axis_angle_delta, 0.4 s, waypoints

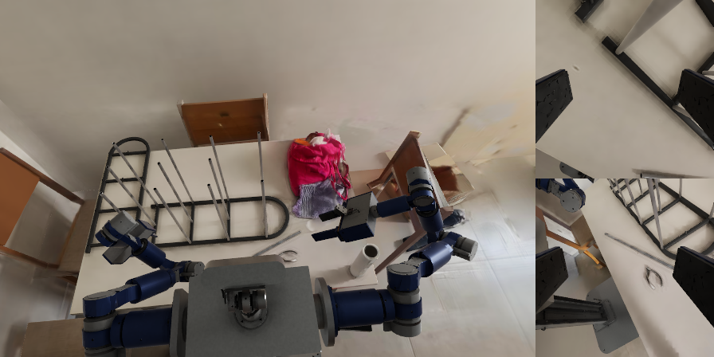R 253 -217 336, 10 77 -63, 83 -42 -38, 86. L 330 409 143, 31 2 -95, 65 -73 19, 86. Camera -122 -44 1228, 54 -2 -84, -8 -100 -3

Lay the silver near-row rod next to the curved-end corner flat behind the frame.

right position: -4.5 10.2 6.2; rotation: 0.55 0.11 0.83 13.0; gripper: 8.6
left position: 0.0 0.0 0.0; rotation: -0.12 0.75 -0.65 0.1
